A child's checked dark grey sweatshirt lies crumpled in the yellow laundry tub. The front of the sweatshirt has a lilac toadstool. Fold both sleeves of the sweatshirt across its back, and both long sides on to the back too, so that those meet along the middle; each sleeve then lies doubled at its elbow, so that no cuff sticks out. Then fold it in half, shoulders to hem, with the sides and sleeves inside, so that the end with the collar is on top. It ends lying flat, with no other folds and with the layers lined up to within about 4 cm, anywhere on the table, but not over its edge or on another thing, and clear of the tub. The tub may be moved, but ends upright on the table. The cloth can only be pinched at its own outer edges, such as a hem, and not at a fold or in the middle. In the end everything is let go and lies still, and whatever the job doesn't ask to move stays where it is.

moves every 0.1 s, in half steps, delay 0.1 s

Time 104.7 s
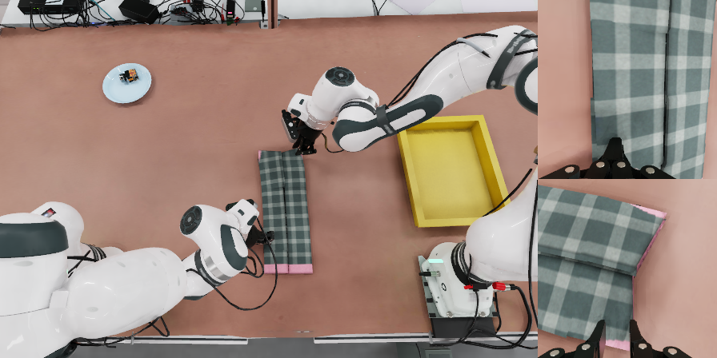C569 R518752372475596491469501595024e627624342 L495756294548588501588452502000e416608252

R494520510 L492506498
R498516510 L492506498
R498512510 L492506498
R500510508 L492506498
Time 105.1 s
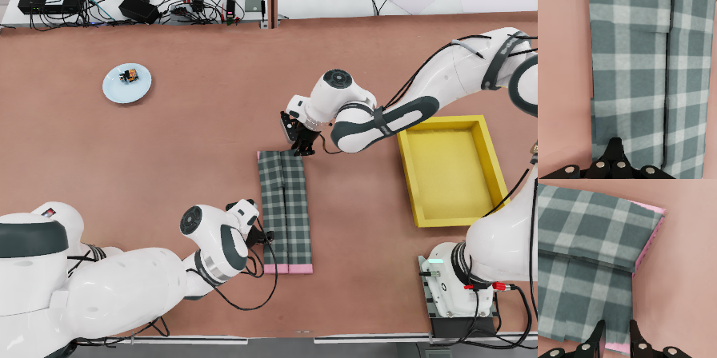C569 R517754372475596491469501595024e626626343 L495756294548588501588452502000e416608252

R500510508 L492506498
R500510508 L492506498
R500510508 L492506498
R500508506 L492506498
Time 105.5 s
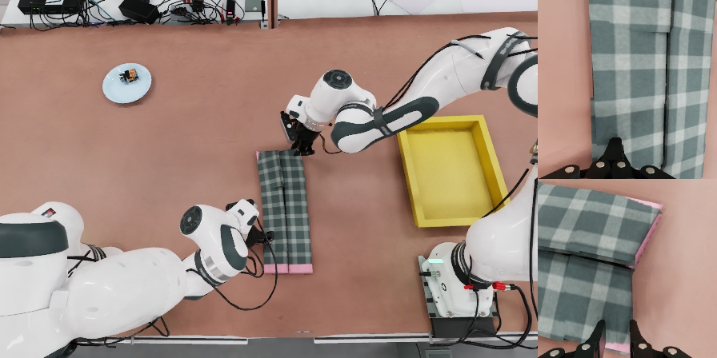C569 R517754372475596492469500595024e626626343 L495756294547588501588452502000e416608252

R500506504 L492506498
R500504502 L492506498
L492506498
L492506498
